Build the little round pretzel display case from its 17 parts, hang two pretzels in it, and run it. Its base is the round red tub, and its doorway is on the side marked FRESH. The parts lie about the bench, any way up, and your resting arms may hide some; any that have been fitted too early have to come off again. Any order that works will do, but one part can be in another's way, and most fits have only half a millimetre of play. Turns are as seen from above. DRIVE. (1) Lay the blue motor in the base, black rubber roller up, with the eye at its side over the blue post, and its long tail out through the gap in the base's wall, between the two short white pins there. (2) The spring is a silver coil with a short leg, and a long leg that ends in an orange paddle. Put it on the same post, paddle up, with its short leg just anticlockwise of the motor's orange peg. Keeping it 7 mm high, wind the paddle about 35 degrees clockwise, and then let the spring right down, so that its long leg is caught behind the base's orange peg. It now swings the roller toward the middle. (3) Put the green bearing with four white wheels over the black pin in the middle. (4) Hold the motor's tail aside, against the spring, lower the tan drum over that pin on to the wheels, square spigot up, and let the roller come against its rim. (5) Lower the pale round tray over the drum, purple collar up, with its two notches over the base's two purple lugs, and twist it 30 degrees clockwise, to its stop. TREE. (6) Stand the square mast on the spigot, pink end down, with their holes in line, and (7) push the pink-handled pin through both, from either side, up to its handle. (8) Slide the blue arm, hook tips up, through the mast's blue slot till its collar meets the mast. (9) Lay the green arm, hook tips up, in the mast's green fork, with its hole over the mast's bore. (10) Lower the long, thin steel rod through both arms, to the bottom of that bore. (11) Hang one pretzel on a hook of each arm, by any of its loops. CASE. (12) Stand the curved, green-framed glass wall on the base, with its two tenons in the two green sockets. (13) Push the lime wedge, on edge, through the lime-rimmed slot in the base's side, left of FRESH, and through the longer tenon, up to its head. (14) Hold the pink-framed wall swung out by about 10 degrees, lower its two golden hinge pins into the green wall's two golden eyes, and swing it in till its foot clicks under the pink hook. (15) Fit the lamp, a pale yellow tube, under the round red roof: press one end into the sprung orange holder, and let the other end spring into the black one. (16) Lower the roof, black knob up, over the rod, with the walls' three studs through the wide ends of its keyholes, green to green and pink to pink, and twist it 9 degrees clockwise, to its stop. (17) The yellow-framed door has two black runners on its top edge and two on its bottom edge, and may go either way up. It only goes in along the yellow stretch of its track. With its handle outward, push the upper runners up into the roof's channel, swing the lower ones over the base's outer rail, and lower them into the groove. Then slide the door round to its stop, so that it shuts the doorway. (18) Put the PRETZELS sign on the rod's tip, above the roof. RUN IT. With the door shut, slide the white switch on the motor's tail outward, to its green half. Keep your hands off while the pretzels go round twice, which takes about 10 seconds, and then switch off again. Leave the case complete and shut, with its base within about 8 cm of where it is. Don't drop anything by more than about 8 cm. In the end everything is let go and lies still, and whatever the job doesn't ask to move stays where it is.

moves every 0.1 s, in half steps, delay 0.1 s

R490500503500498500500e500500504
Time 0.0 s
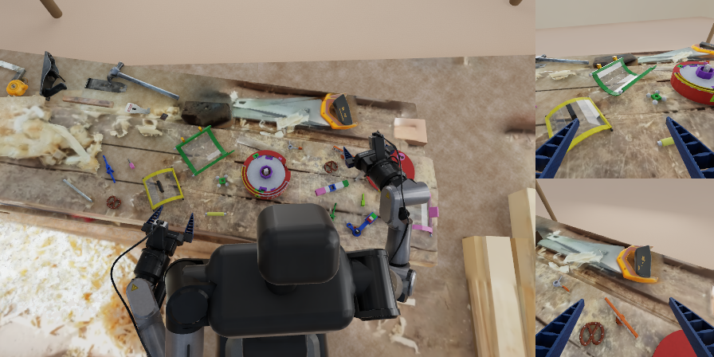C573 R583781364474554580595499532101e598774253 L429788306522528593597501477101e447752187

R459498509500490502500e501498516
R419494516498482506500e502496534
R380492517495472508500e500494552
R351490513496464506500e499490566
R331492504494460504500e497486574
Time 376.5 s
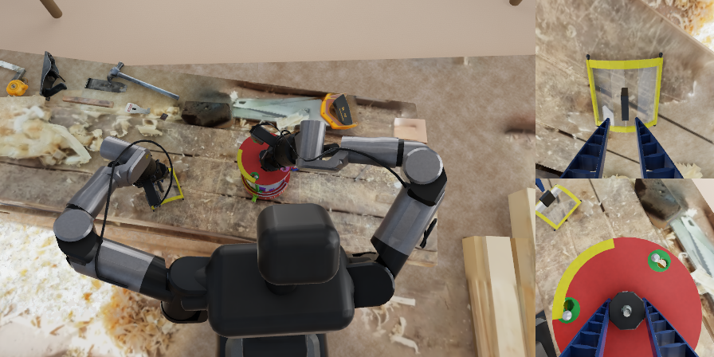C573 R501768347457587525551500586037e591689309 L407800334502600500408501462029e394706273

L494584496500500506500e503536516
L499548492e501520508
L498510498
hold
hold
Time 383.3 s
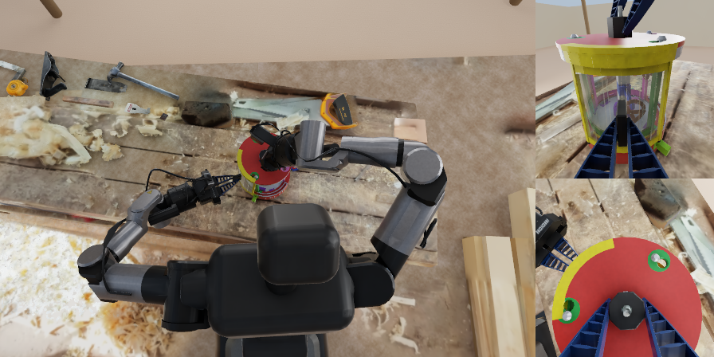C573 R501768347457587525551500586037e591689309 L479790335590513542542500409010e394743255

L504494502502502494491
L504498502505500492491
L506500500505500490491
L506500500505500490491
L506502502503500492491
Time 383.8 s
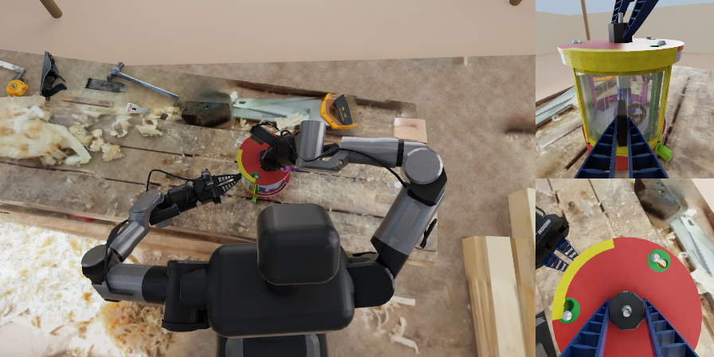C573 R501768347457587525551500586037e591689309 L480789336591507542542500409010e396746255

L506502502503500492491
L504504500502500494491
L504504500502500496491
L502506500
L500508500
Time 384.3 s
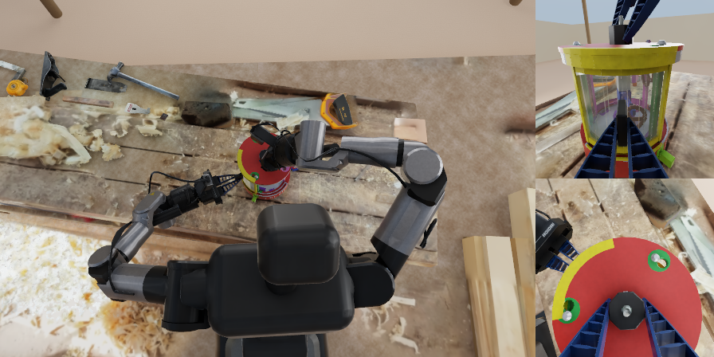C573 R501768347457587525551500586037e591689309 L481790336591501542542500409010e398751256

L500508500
L500508500
L500506500
L500504500
hold
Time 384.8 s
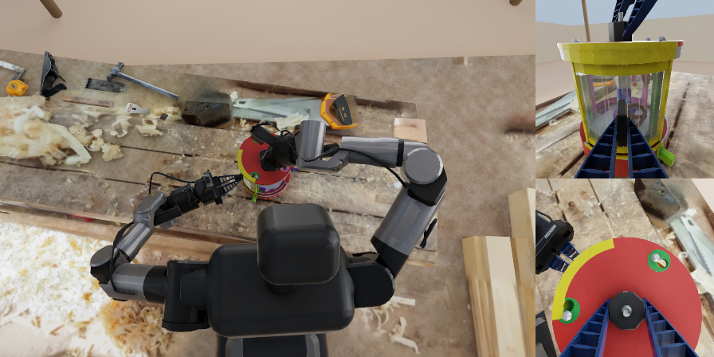C573 R501768347457587525551500586037e591689309 L481791336591501542542500409010e399752256

hold
L500502500500500500531
L500502500500500500531
L500502500500500500524
L500500498500500500506
hold
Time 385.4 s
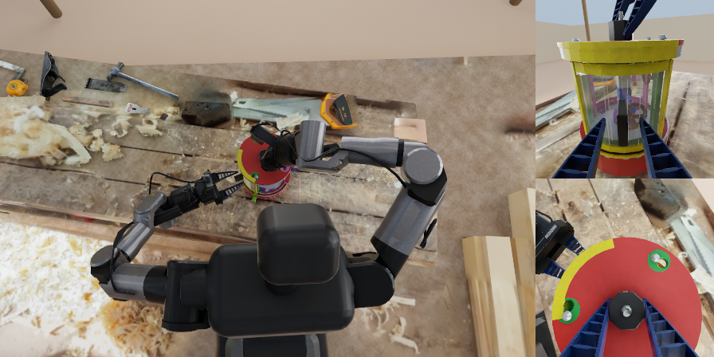C573 R501768347457587525551500586037e591689309 L481791336591501542542500409040e399752256

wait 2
L501500488
L502498476
L504498472
L506498474500496500500
L505498482
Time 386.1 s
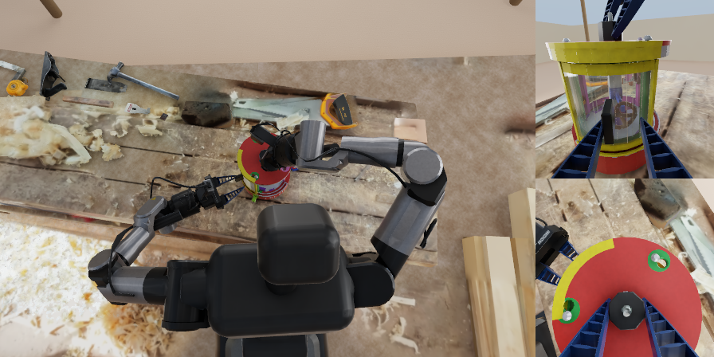C573 R501768347457587525551500586037e591689309 L482791332591501542542500409040e398751252

L509498481
L514498479500496500500
L516500475500494500500
L511500481
L513500483500496498500
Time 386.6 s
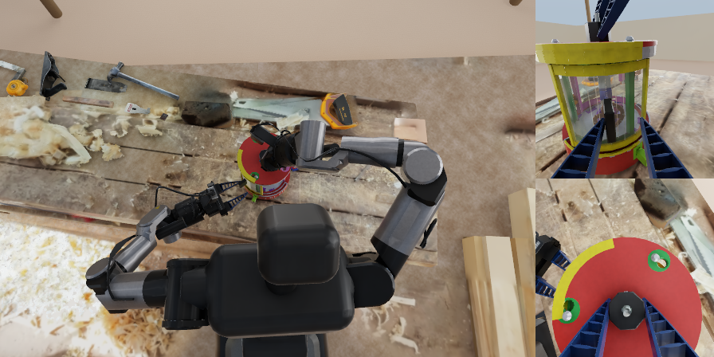C573 R501768347457587525551500586037e591689309 L485791327589501545545500411041e398751247

L517498483
L522498479498496500500
L522498479500494500500
L526498480
L525500484500496498500
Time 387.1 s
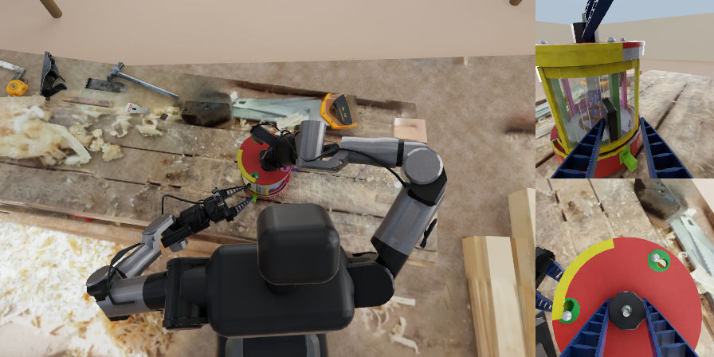C573 R501768347457587525551500586037e591689309 L489791322587501549549501413041e398752241

L527498486500494500500
L527500484
L527498486498496498500
L529500488498494498500
L531498488
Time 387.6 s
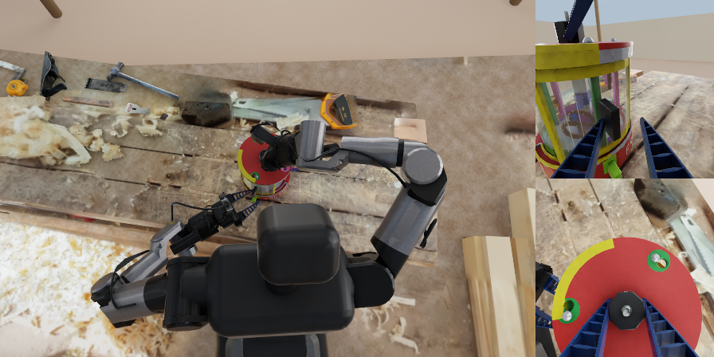C573 R501768347457587525551500586037e591689309 L496791319585501553553500415041e401756237

L527498490500496500500
L517500493
L516500495
L520500497500498500500
L522498498
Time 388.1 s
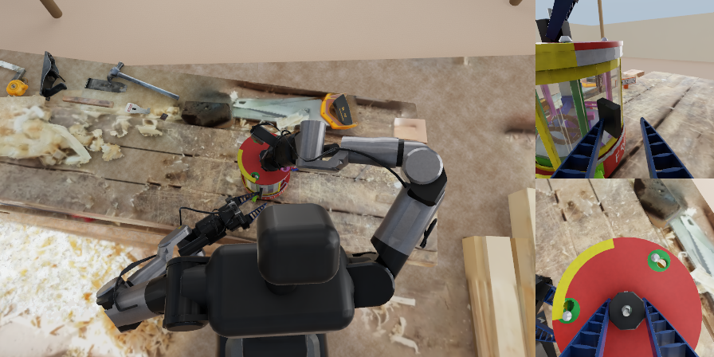C573 R501768347457587525551500586037e591689309 L501791318583501555555501417041e404759234

L520498497500496498500
L516498497
L516498497
L512500499500498500500
L512500499
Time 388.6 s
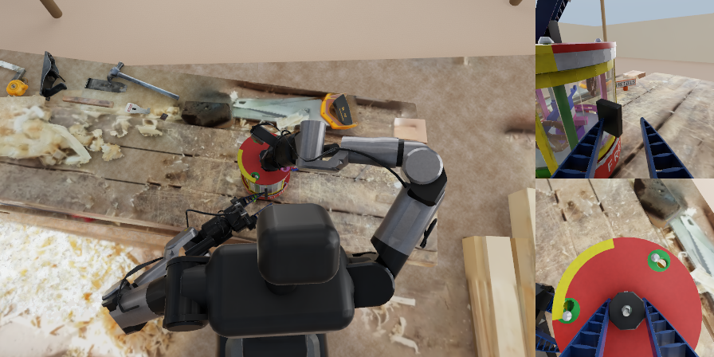C573 R501768347457587525551500586037e591689309 L505791318582501557557500418041e407761233

L512498499
L512498499
L512498501500498500500
L510498501
L510498501
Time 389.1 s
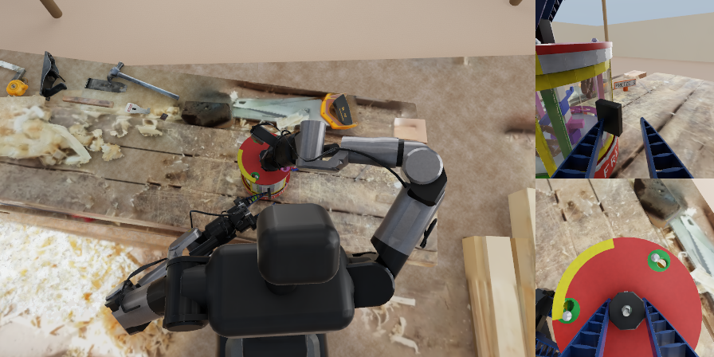C573 R501768347457587525551500586037e591689309 L507791318581501558558501419041e408763232

L508500501
L506500498
L506500500500498500500
L508500501
L510498501
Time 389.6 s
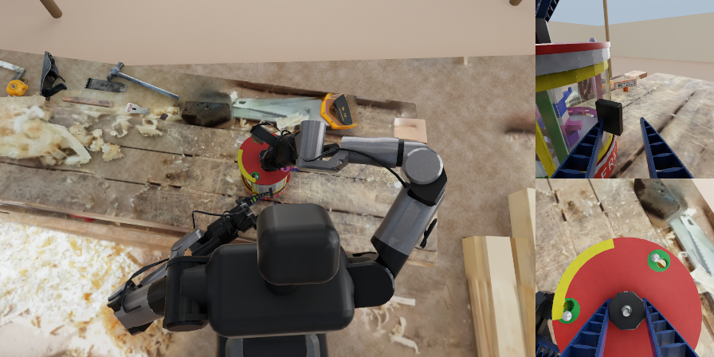C573 R501768347457587525551500586037e591689309 L509791318581501559559501419041e409764232

L510498501
L510498501500498500500
L510498501
L506498498
hold
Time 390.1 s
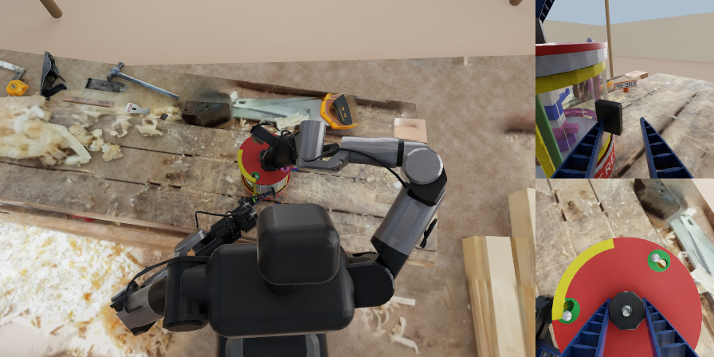C573 R501768347457587525551500586037e591689309 L511791318580501560560500420041e411765231

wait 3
L496500494
L491500491
L487500489
L487500491
L488500493
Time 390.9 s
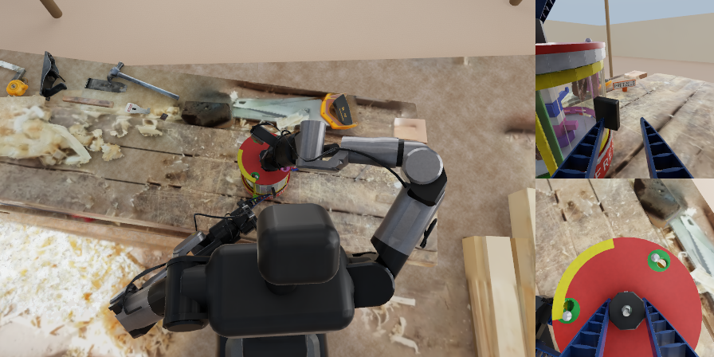C573 R501768347457587525551500586037e591689309 L510791316580501560560500420041e410764230

L488498493
L490498495
L490500495
L490500495
L490500495
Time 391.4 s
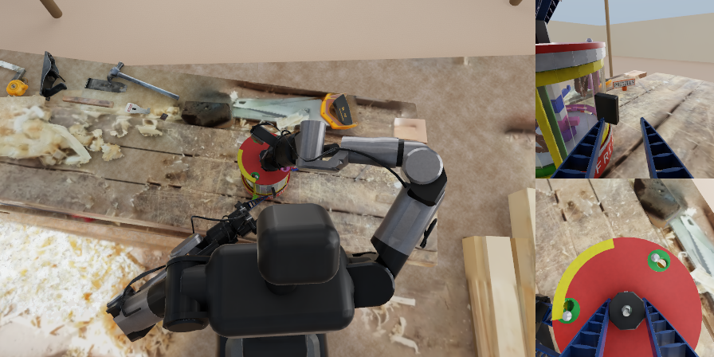C573 R501768347457587525551500586037e591689309 L508791314580501560560500420041e410763228

L492498497
L492498497
L490498495
L490500495
L492500495
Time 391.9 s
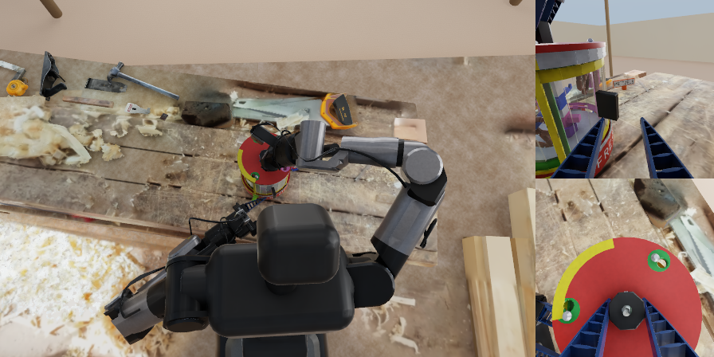C573 R501768347457587525551500586037e591689309 L506791313580501560560500420041e409762226

L492500495
L490498495
L490498497
L492498497
L496500500
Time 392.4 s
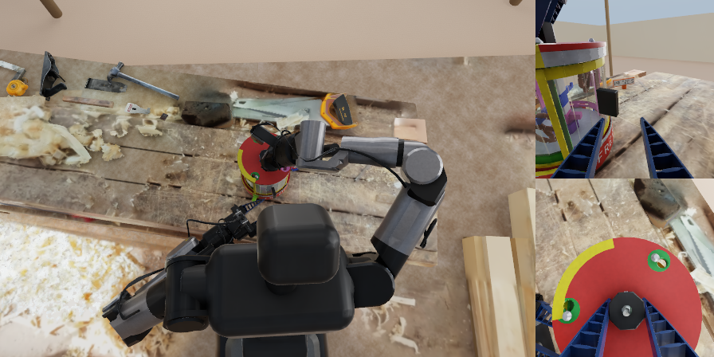C573 R501768347457587525551500586037e591689309 L505791312580501560560500420041e408760225

hold
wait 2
R500500502500500500516
R500500502500500500516
R498500500500500500514
R496498498
